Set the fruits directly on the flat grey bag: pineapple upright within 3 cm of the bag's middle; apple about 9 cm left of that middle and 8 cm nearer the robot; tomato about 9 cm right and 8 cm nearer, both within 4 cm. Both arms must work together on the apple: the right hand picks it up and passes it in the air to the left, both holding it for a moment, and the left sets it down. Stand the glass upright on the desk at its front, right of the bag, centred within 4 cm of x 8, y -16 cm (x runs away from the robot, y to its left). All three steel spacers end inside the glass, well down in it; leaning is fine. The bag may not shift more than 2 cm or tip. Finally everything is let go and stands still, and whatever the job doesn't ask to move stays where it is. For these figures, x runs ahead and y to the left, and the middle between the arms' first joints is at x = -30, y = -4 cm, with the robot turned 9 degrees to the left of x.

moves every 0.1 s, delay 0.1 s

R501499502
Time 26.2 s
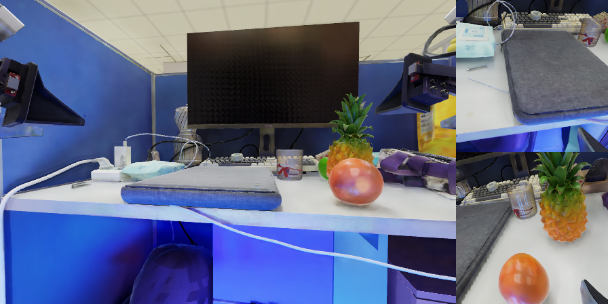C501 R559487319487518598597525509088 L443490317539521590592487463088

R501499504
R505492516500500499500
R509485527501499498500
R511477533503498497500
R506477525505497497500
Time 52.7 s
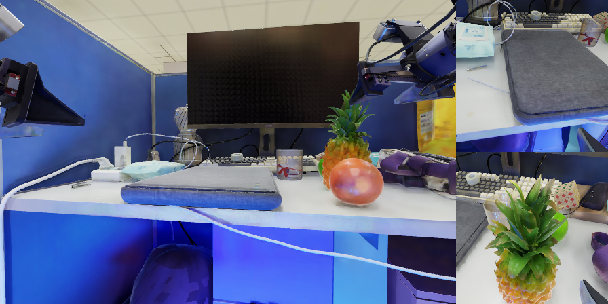C501 R567477349486533593599502514086 L443490317539521590592487463088

R500507502
R499505500
R499504499
R499505499
R499505499
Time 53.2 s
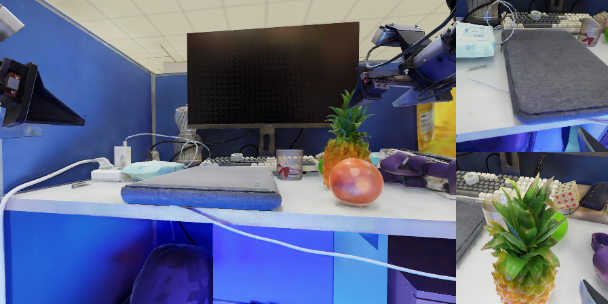C501 R567477350486533593599502514086 L443490317539521590592487463088

R499505499
R499503499
hold
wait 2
R499502502
R499503503
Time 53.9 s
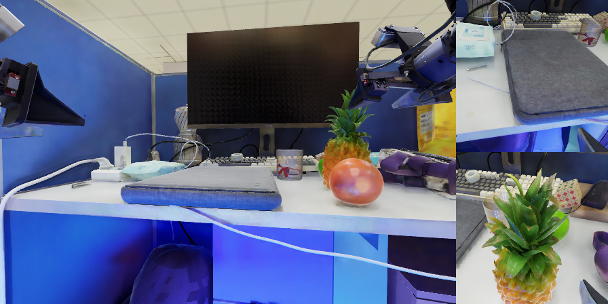C501 R567478349486534593599503514086 L443490317539521590592487463088

R498505517500501500500
R497505531
R497504536
R499500528503502500500
R499499523
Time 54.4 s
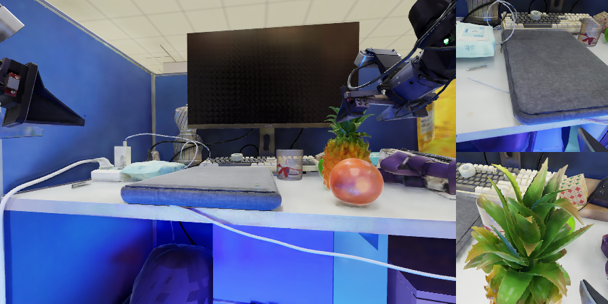C501 R566483359486536592599502515086 L443490317539521590592487463088

R499500522
R498500520
R499500516
R499499513
R500498511
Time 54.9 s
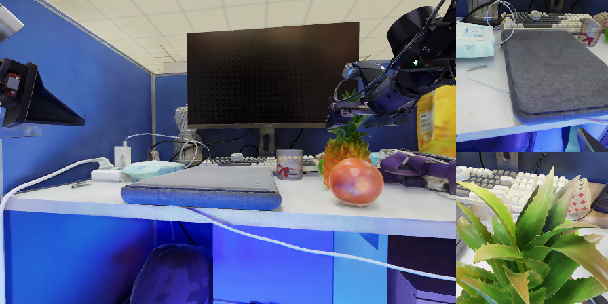C501 R565486368486536592599502514086 L443490317539521590592487463088

R499497510
R500498510
R500498509
R500498509
R500497507
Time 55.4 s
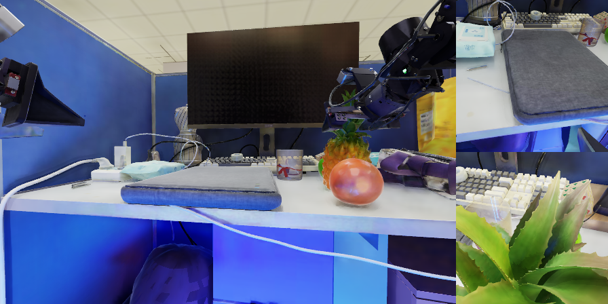C501 R564487372486535592599502514086 L443490317539521590592487463088

R500497504
R500496502
R500496502
R501496502
R501496502
R500497501
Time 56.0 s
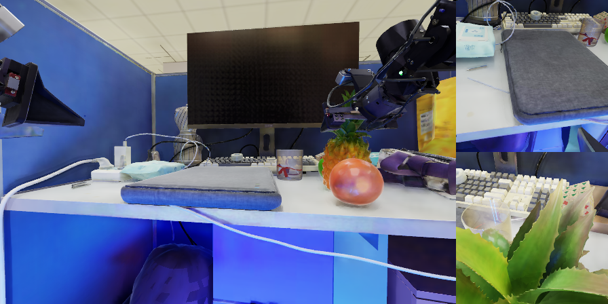C501 R564487373487535593599502514086 L443490317539521590592487463088

hold
hold
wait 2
R500500500500500500495
R500500500500500500495
R500499500500500500495
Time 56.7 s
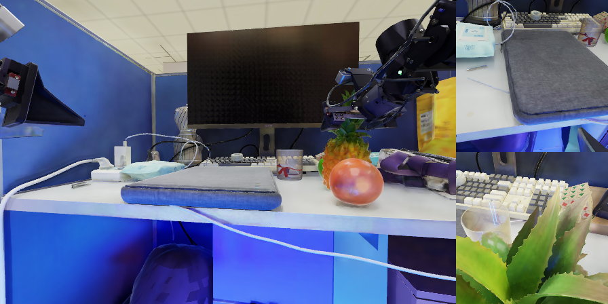C501 R564486373487534593599502513084 L443490317539521590592487463088

R500499500500500500495
R500500500500500500495
R500501500500500500495
R500501500500500500495
R500500500500500500495
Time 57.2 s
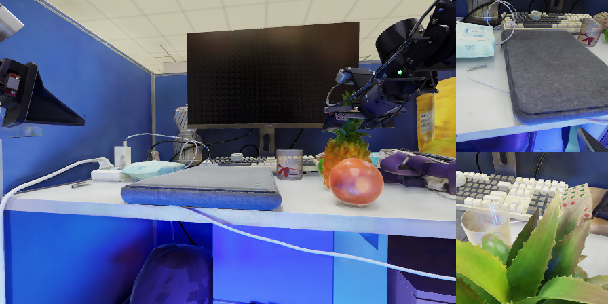C501 R564486373487534593599502513075 L443490317539521590592487463088

R500501500500500500495
R500501500500500500495
R500501500500500500495
R500501500499500500495
R500501500499500500495
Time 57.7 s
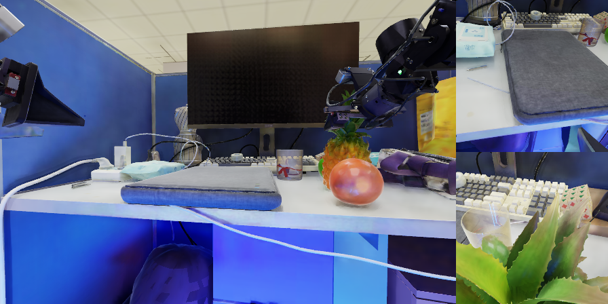C501 R564486373487534593599502513066 L443490317539521590592487463088

R500501499499500500495
R500500500500500500495
R500500500500500500495
R500500500500500500495
R500500500500500500495
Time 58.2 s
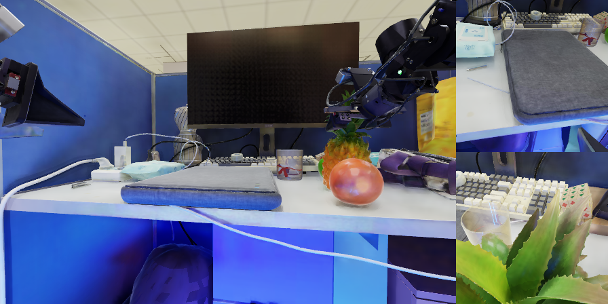C501 R564486373487534593599502513057 L443490317539521590592487463088

R500500500500500500495
R500500500500500500495
R500500500500500500495
R500500500500500500495
R500500500500500500495
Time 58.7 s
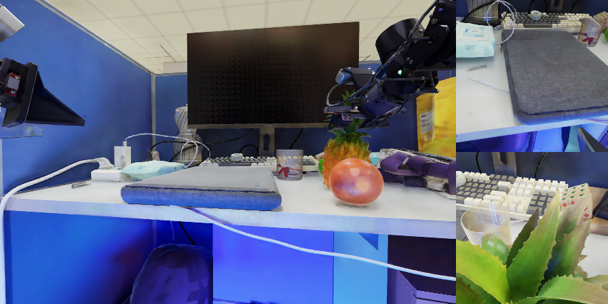C501 R564486373487534593599502513049 L443490317539521590592487463088

R500500500500500500495
R500500500500500500495
R500500500500500500495
R500500500500500500495
R500500500500500500495
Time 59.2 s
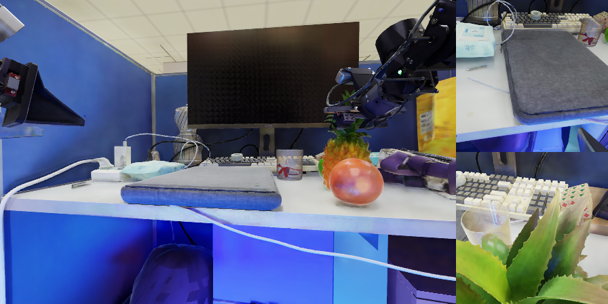C501 R564486373487534593599502513040 L443490317539521590592487463088

R500500500500500500495
R500500500500500500495
R500500500500500500495
R500500500500500500495
R500500500500500500495
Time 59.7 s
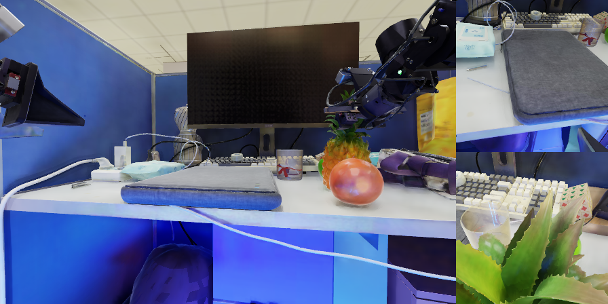C501 R564486373487534593599502513031 L443490317539521590592487463088

R500500500500500500495
R500500500500500500495
R500500500500500500495
R500500500500500500495
R500500500500500500495
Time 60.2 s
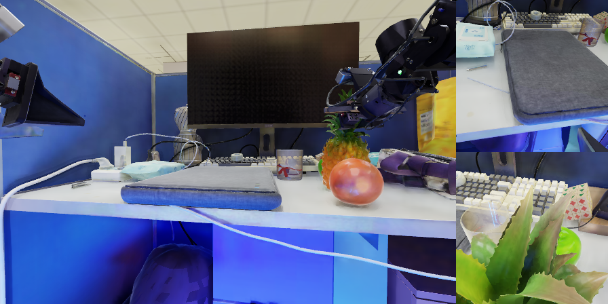C501 R564486373487534593599502513023 L443490317539521590592487463088

R500500500500500500495
R500500500500500500495
R500500500500500500495
R500500500500500499508
hold
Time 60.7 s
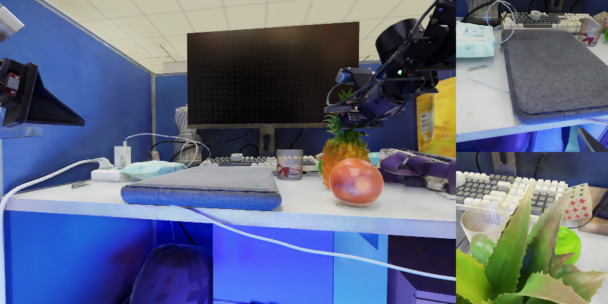C501 R564486373487534593599502513021 L443490317539521590592487463088

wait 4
R500502500
R500504500
R500506500
R501507500
R501509499
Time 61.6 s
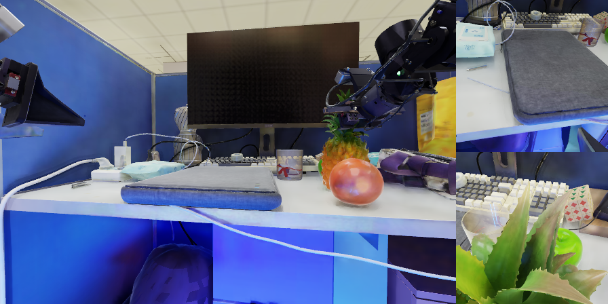C501 R564486374487533593599502513021 L443490317539521590592487463088

R501510498
R501510498
R501510497
R502510497497500500500
R502510497497500500500
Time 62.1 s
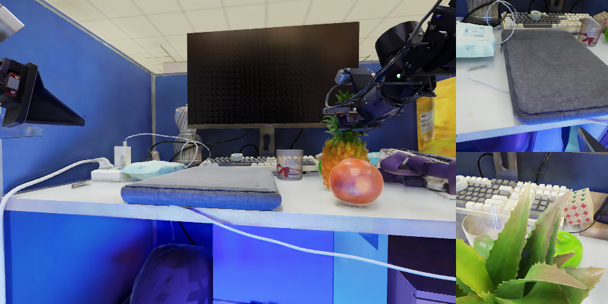C501 R564486374486531594599502514021 L443490317539521590592487463088

R501510497497500500500
R501510497497500500500
R501509498497500500500
R501508498497500500500
R500507498497500500500
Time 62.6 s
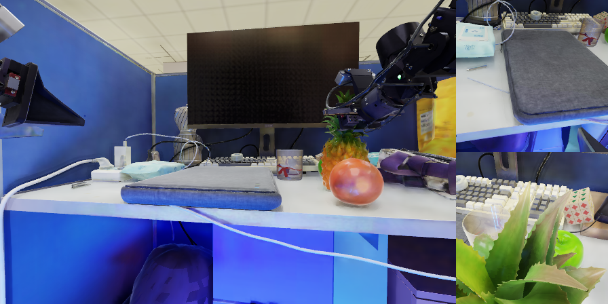C501 R564487374486531594599502514021 L443490317539521590592487463088

R500507498
R500508498
R500509497
R501511497
R501512497
R501513497497501500500
R501514496496501500500
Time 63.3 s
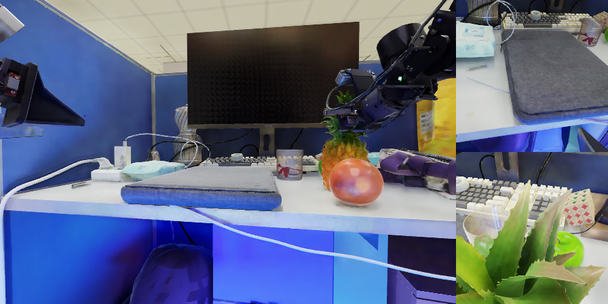C501 R564487374486530594599502514021 L443490317539521590592487463088

R501514496496501500500
R502514496495501500500
R502513496495501500500
R501514496495501500500
R501514496495501500500
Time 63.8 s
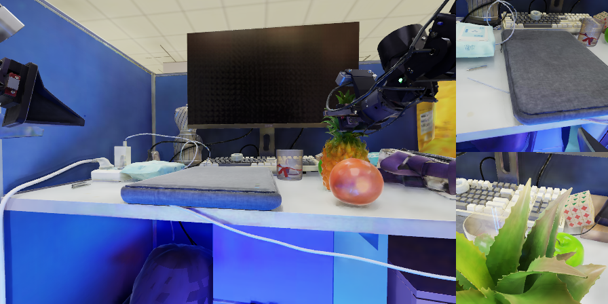C501 R564487374486529595599502515021 L443490317539521590592487463088

R502513496495501500500
R502513497495501500500
R501513496495501500500
R501510497495501500504
R501507498495501500500
R501504498495501500500
R501501499496501500500
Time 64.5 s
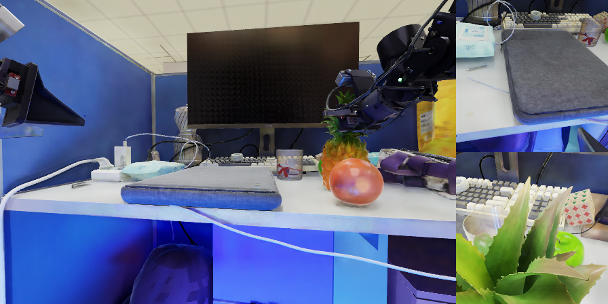C501 R564487374486530594599502514020 L443490317539521590592487463088

R501502499497501500500
R501502499498501500504
R501502499
R501502499
R501502499
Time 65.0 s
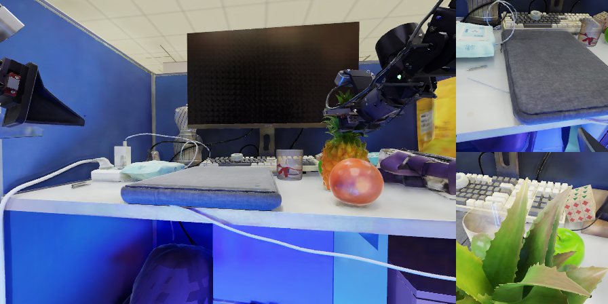C501 R564487374486533593599502514020 L443490317539521590592487463088

R501502499
R501502499
R501502499
R501499499
R501497499
R499494499
R497491500
R491491502501499500500
R485491504502498500500
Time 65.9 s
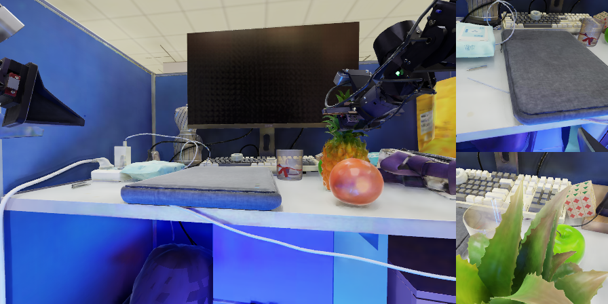C501 R563487373487536592599502514019 L443490317539521590592487463088

R480490505502496500500
R477491505502495501500
R475491505503495502500
R475491505503495502500
R476491505503495503500
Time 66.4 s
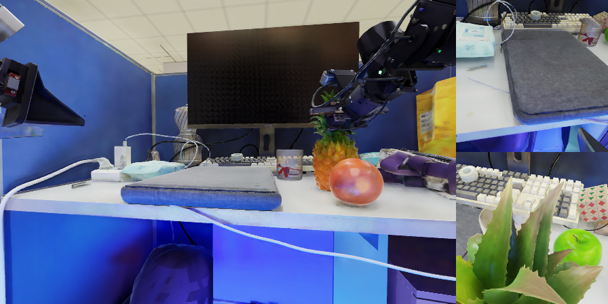C501 R556487375484537592599500517019 L443490317539521590592487463088

R478491504503495503500
R481491504503496503500
R483491504503497503500
R485491503502497503500
R485491503502497503500
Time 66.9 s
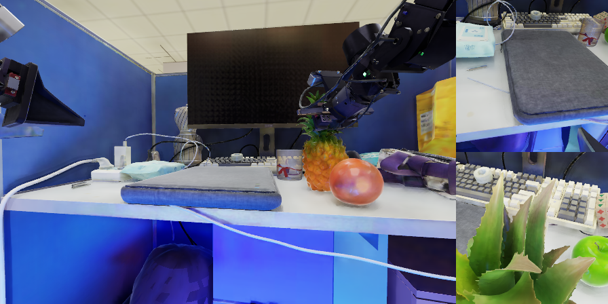C501 R549487376481537591598499521019 L443490317539521590592487463088

R486491503502497503500
R486491503503497503500
R488491503503497503500
R489491502503497504500
R491491502503498504500
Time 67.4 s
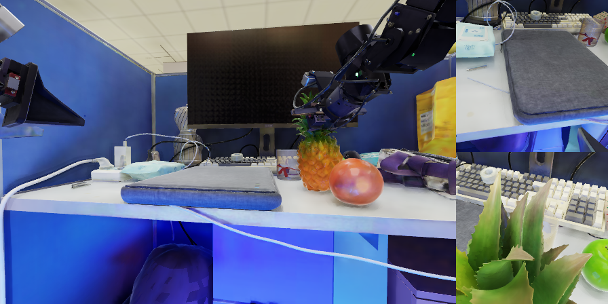C501 R546487376479537591597499523019 L443490317539521590592487463088

R491491501502498504500
R492491501502498503500
R493491501502498503500
R493491501503498503500
R494492501503498503500
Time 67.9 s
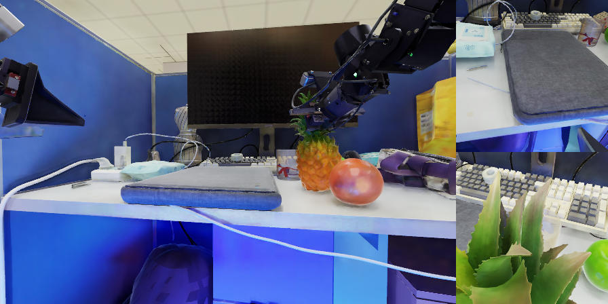C501 R545487376478537590597500523019 L443490317539521590592487463088

R497492502503499502500
R500492503503500501500
R501492503
R501493503
R502494502
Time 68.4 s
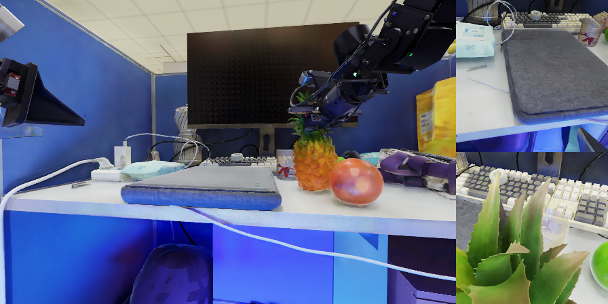C501 R544487376476536590597502525019 L443490317539521590592487463088

R502495502
R501497501
R500498501
hold
hold
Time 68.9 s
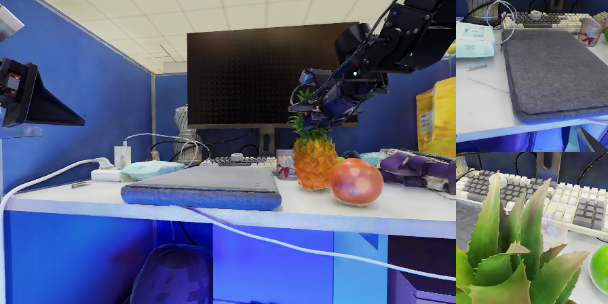C501 R544486377476535591597502525019 L443490317539521590592487463088

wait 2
R499498500
R498496500
R496494500
R494493500499499500500
R492490501
R491488501499498501500
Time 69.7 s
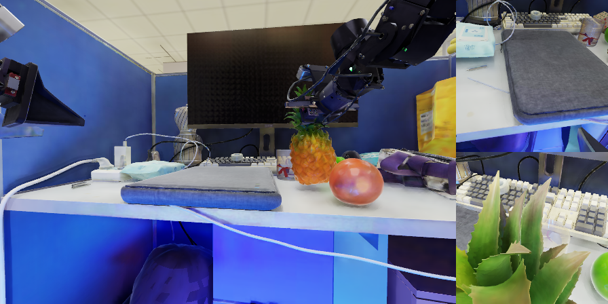C501 R542483377476534591597502525019 L443490317539521590592487463088

R488486500
R486486500499498501500
R482489501499497501500
R481493502499497501500
R479499502499497502500
